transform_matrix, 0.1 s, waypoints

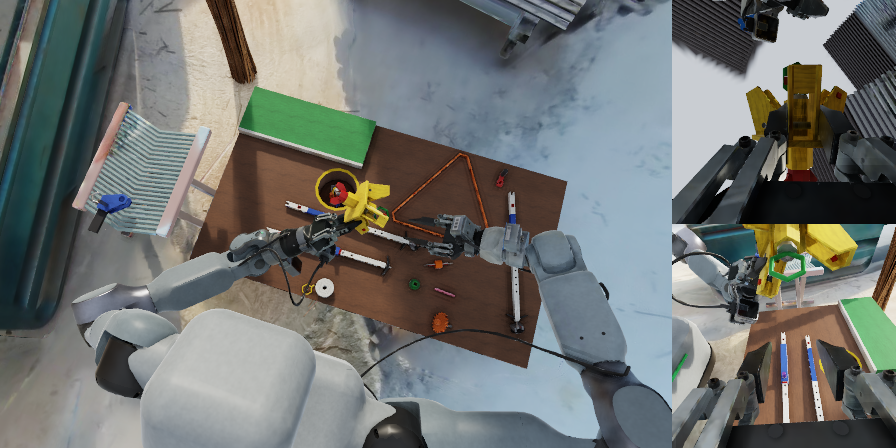R 398 -169 488, -1 92 -40, 100 0 -4, 41. L 379 -50 514, 44 -75 49, 84 16 -52, 22. Camera 115 -83 1541, 23 7 -97, 30 -95 0
right matrix: 0.033 0.999 -0.014 0.398 0.397 0.000 0.918 -0.169 0.917 -0.036 -0.397 0.488; gripper: 0.041
left matrix: -0.310 0.840 0.444 0.379 -0.640 0.161 -0.751 -0.050 -0.703 -0.518 0.488 0.514; gripper: 0.022

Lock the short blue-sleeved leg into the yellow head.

right matrix: 0.031 0.999 -0.022 0.389 0.423 0.007 0.906 -0.125 0.906 -0.037 -0.422 0.436
left matrix: -0.285 0.835 0.470 0.380 -0.662 0.183 -0.727 0.011 -0.693 -0.519 0.500 0.506; gripper: 0.000
